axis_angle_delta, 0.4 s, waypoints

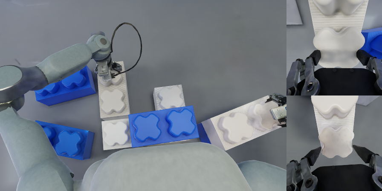R 193 -538 366, -1 1 -100, 96 27 0, 101. L 499 159 202, 0 0 -100, -3 100 0, 91. Camera 109 18 1205, 25 -2 -97, -9 -100 0

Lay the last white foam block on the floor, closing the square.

right position: 0.0 0.0 0.0; rotation: -0.57 -0.09 -0.82 0.1; gripper: 10.1
left position: 0.0 0.0 -0.2; rotation: -0.08 0.03 -1.00 0.4; gripper: 6.0
